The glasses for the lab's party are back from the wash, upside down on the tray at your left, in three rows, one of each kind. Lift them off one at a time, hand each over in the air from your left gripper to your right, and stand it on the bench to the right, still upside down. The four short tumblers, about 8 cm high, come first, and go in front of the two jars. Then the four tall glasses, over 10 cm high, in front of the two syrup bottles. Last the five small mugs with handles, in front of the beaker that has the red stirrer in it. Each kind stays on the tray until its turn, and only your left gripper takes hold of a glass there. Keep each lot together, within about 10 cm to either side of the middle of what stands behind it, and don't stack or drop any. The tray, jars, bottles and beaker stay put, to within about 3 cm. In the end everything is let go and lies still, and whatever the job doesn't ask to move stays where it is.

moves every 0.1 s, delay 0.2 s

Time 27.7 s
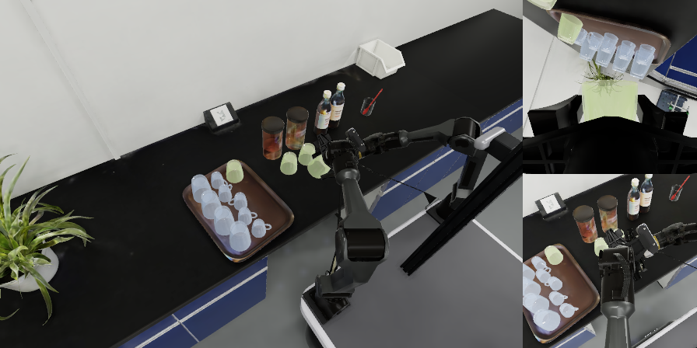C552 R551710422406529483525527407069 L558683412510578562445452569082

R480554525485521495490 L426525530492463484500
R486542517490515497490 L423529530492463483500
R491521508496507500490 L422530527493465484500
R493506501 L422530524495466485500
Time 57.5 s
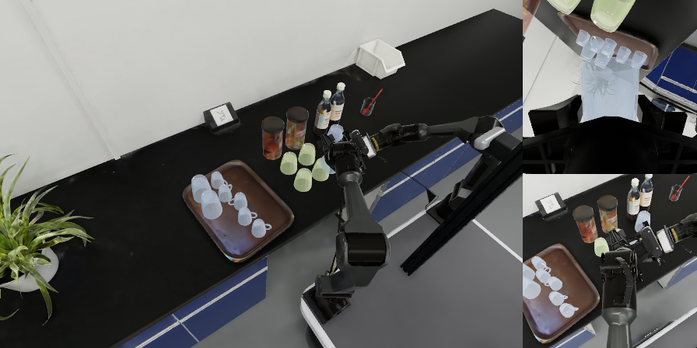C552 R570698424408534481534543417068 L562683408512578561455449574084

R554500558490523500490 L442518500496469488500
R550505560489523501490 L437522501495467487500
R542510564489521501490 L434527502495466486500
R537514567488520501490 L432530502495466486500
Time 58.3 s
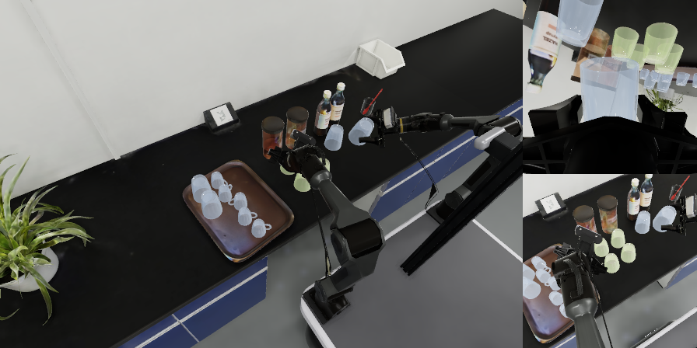C552 R603704469410538523486523404068 L520691411487580558408468523078

R514526568492509503490 L431525493500470489500
R510529561493506503490 L432524490501471489500
R503534546494503503490 L432524488501472490500
R498537535494501502490 L433523486502472491500
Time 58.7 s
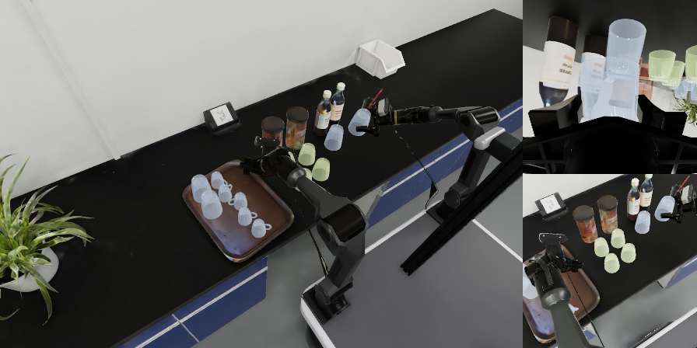C552 R608716494414541530473513405068 L496698411477582552403479490078

R494534521494499502490 L434522484503473491500
R493528514495499502490 L435521481503474492500
R495516507497499502490 L441521480503477493500
R496506503498498503490 L447520480503479494500
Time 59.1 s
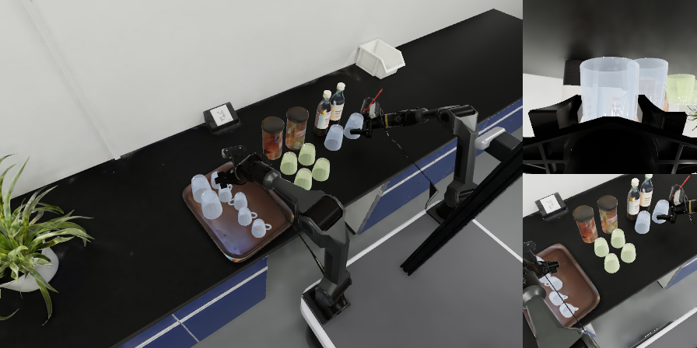C552 R608734503415545528471504404068 L473706408470583546409489460078

R496495501500498503504 L460517482502483495500
R498496500 L469514485501487496500
R500496498501499501518 L481508489500492497500
R500495498501499501518 L490504492500495498500
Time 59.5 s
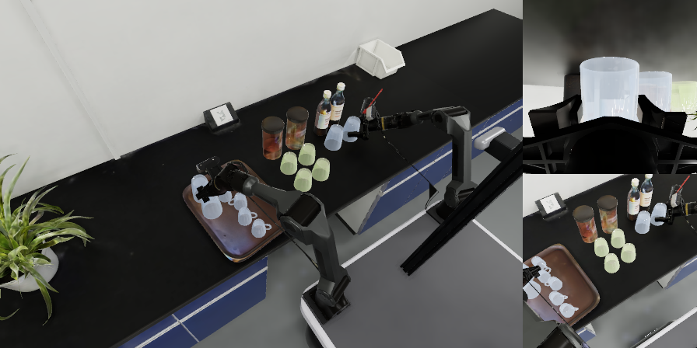C552 R607737504414545526472502404068 L458713404466584542418495443078

R506491497501501501511 L496499493
R511485496 L498497494
R521479493501504501500 L499495495
R527472491501506501500 L499495495
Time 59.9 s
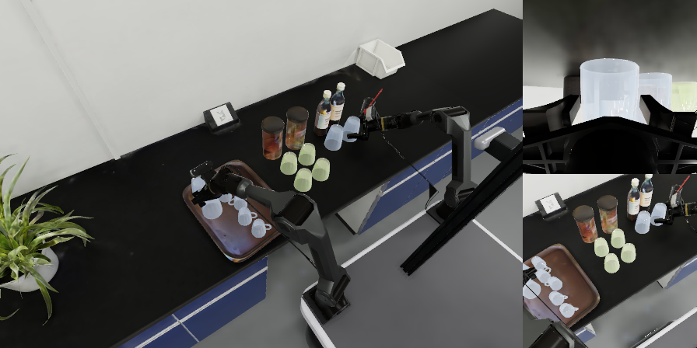C552 R608738504415545526471501404084 L454716403466585540421497439078

R527473490502505501500 L499495495
R524476491501505501500 L500495495
R516484493501503501500 L500495496
R509489494 L501495497
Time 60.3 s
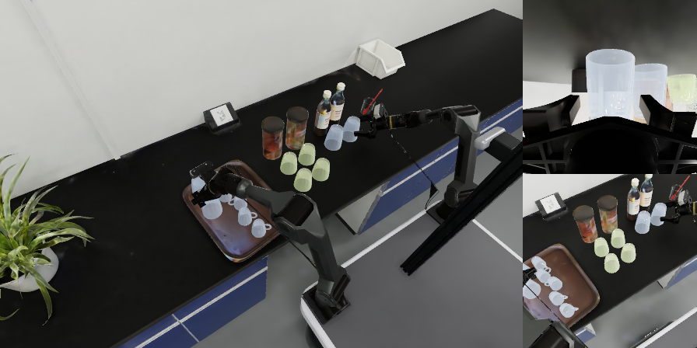C552 R616731502416545531466501406084 L454716403466585540421497438078

R504493495 L501496497
R502494496 L501496498
R502495496 L501497499
R502495496
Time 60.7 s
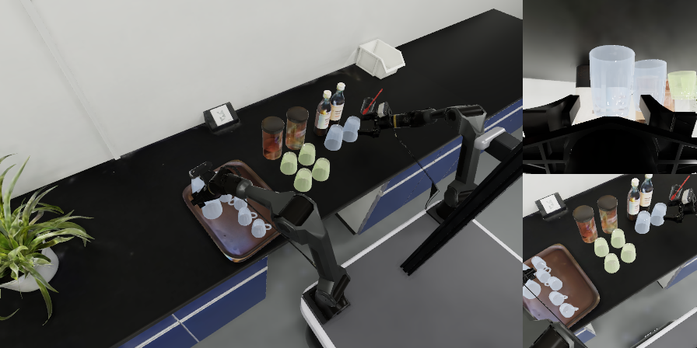C552 R617730501417545532464501407084 L454716402466585540422497438078

R502495497
R501496498
R500498499
hold
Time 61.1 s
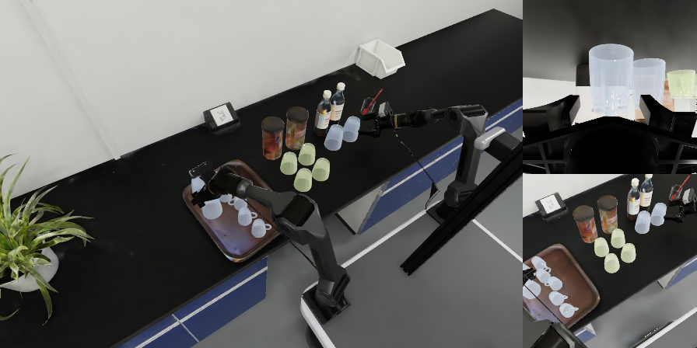C552 R618728501417544533464501407084 L454715402466585540422497438078

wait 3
R500497500 L499508502499501499500
R500493500502500500500 L497516504498501498500
R496486495504499500500 L496522506498501497500
R493481490505498500500 L496529507497501496500
